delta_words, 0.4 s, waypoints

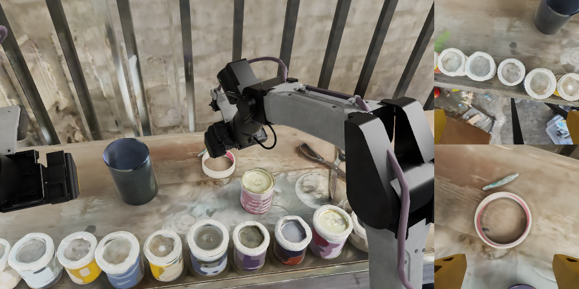R 29 564 579, -22 87 45, 90 0 44, 67. L -257 375 288, -13 88 45, 96 0 27, 94. Camera 679, 0 70 71, 100 0 0

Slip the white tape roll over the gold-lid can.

R left 12 down 34 away 9 tipnear 5 ccw 1 tipright 3 open 27 L right 0 tipaway 0 open 1
